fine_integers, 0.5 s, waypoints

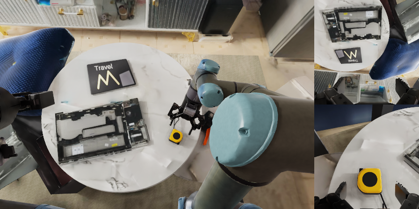R 366 -138 143, -48 32 -82, 56 83 0, 84. L 373 288 610, 50 0 -87, 1 100 1, 88. Camera 146 67 1070, 35 -13 -93, -17 -98 7
36623,-13821,14311,-7478,-24315,-2353,8377,37263,28755,61006,228,26218,114,8758

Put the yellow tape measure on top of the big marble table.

38756,-15303,17893,-7483,-24362,-2352,8332,37264,28757,61008,227,26218,115,8760
